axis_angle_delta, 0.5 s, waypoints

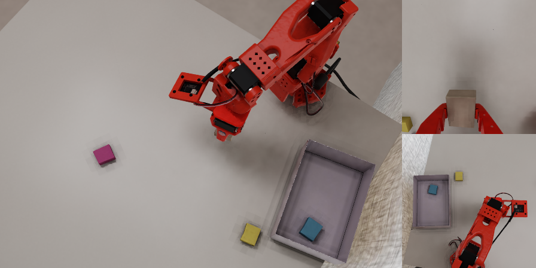R 158 -26 75, 9 -2 -100, -96 -25 -8, 23. Camera 358 96 766, -23 -20 -95, -66 75 0

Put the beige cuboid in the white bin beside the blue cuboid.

position: -3.7 16.0 0.7; rotation: -0.23 0.29 0.93 9.1; gripper: 1.2
